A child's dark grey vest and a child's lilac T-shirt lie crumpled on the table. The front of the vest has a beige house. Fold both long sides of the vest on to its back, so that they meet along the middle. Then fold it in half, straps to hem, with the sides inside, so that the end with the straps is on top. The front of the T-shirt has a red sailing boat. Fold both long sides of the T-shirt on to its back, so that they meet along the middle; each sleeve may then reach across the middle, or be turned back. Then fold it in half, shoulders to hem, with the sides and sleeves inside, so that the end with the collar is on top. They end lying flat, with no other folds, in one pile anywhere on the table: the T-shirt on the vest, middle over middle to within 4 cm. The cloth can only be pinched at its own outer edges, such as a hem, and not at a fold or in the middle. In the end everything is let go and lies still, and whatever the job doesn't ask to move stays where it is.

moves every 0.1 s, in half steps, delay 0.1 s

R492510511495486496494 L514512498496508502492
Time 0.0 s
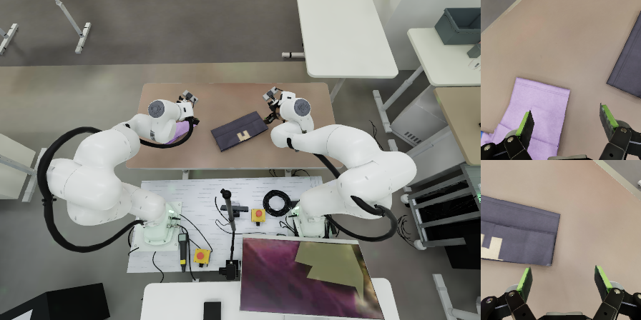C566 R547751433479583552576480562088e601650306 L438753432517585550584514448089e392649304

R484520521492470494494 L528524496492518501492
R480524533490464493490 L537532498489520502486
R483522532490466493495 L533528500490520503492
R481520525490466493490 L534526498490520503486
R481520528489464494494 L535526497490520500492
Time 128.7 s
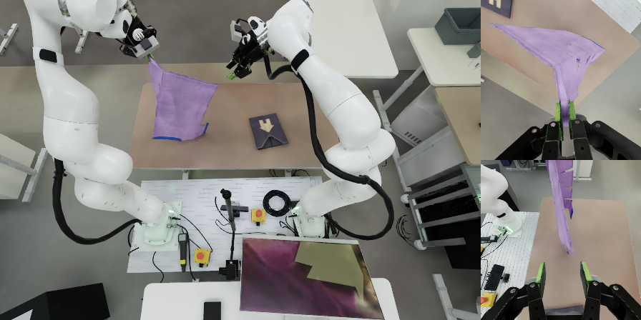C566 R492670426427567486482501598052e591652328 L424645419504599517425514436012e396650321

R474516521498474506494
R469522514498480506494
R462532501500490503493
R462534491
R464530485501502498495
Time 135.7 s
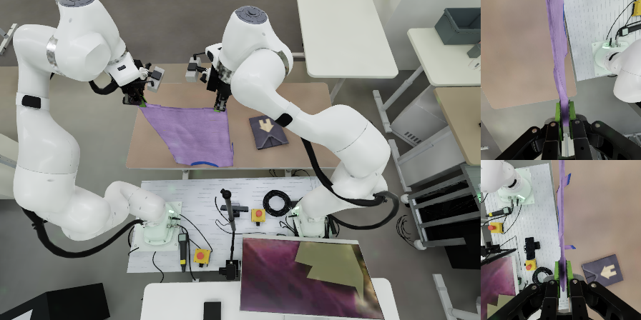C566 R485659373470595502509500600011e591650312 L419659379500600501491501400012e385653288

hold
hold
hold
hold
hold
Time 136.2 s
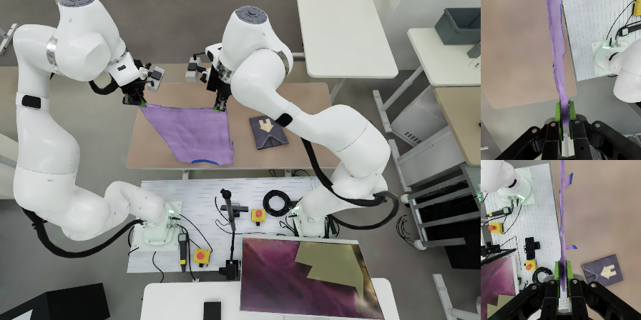C566 R485659373470595502509500600011e591650312 L419659379500600501491501400012e385653288

hold
hold
hold
hold
hold
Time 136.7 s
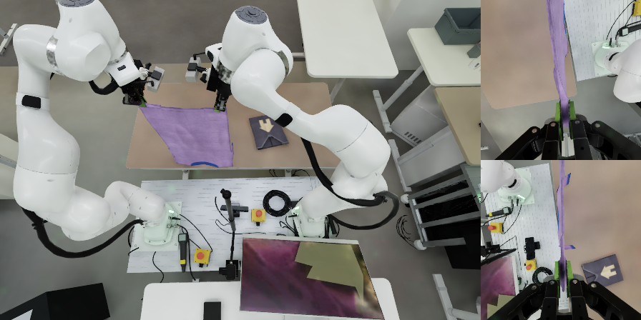C566 R485659373470595502509500600011e591650312 L419659379500600501491501400012e385653288

hold
hold
hold
hold
hold
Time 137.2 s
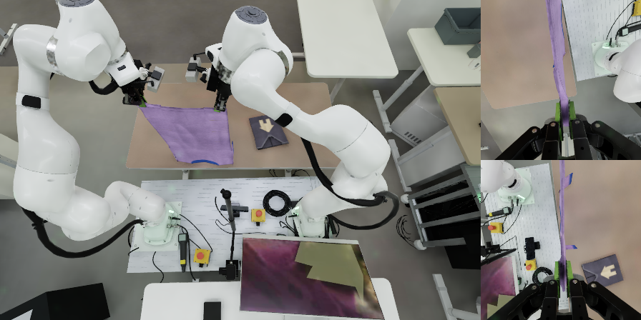C566 R485659373470595502509500600011e591650312 L419659379500600501491501400012e385653288

hold
hold
hold
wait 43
R504510528 L502512524
R506522555 L504522551
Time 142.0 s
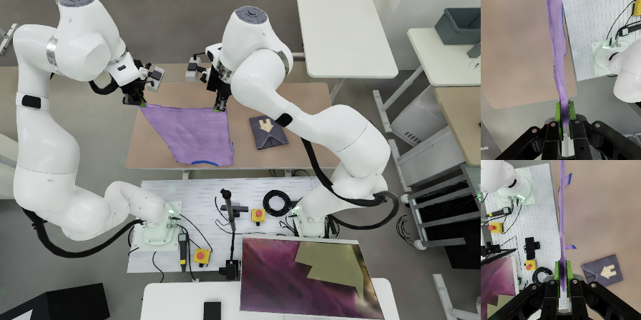C566 R485659374470595503509500600011e591650312 L419659380500600501491501400012e385653288

R504546558 L506546555
R501560536 L504560538
R501558528 L503558532
R507550540 L502550544
R508538559 L504538561
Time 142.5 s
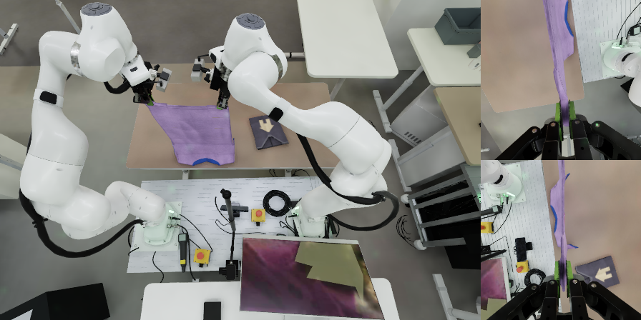C566 R486671385471596503509500600011e591650314 L420671391500600501491501400012e386652291

R504530564 L506530565
R503526565 L506524565
R504528564 L506526565
R504540554 L505540556
R505550546 L504550548
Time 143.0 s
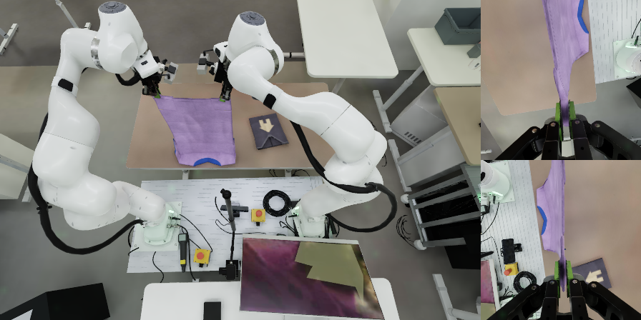C566 R487680401470595502509501600011e589651320 L422680407500600501491501400012e389650300

R505554544 L505552544
R505552549 L504550548
R506546555 L505546556
R506546555 L505544556
R504544554 L505542556
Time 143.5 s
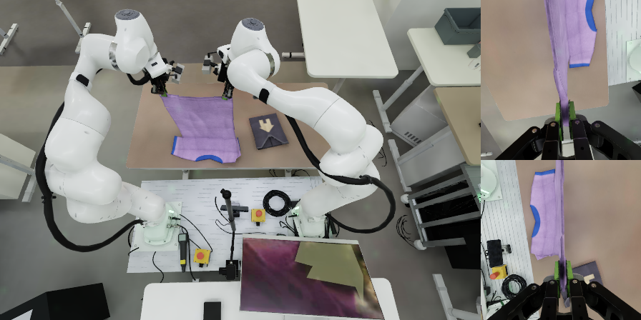C566 R488694416470595502509501600011e587652326 L423695421499600501491501400012e391649308

R504544554 L504542554
R504546554 L506544555
R504546554 L507546553
R506544555 L508544556
R506540558 L506540558
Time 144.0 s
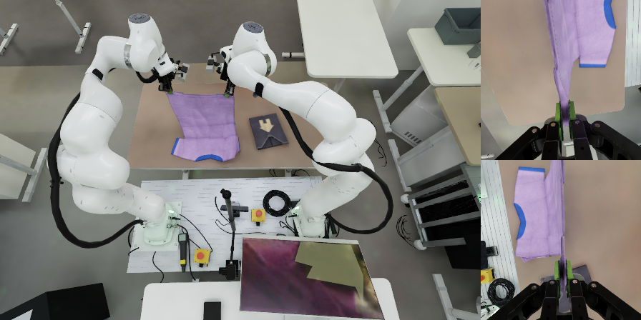C566 R489706428470595502509501600011e584654334 L424706433499600501491501400012e395650318

R507536560499500502490 L507536560497500498490
R504534561496500502490 L507534560494500498490
R504532561493500502490 L507532563493500500490
R504530561492500501490 L509528564492500501490
R505532559492500501490 L508530562490500500490
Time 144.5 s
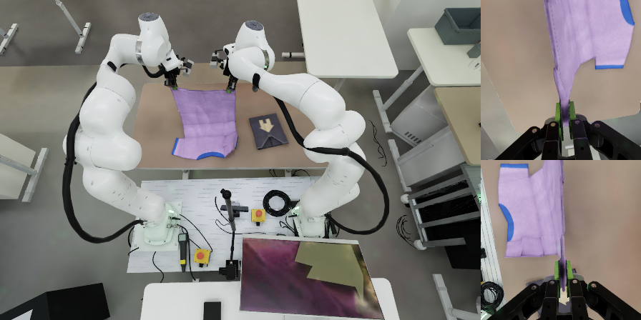C566 R491716443469595499510504599011e581659346 L425716449499600497491497400012e400653333

R505534556492498501490 L505536559490500500490
R504542554493498502490 L504542554490500500490
R506542552493500502490 L508544552492500501490
R505544549494500501490 L508544552493500500490
R504544548493500500490 L506546552493500500490
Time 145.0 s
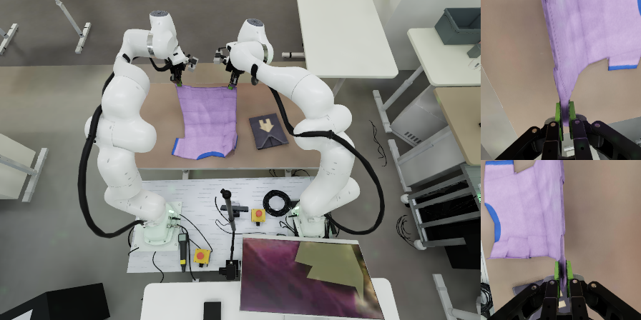C566 R492727457468595493509511599011e577668361 L427727463498599490491490401012e406662352

R502546550492500501490 L504546551493500500490
R506548552493500502490 L507546550493500500490
R506546552500498500490 L510546550493500500490
R504544548506498499490 L507546550
R501544548510500500490 L507546550503500500490
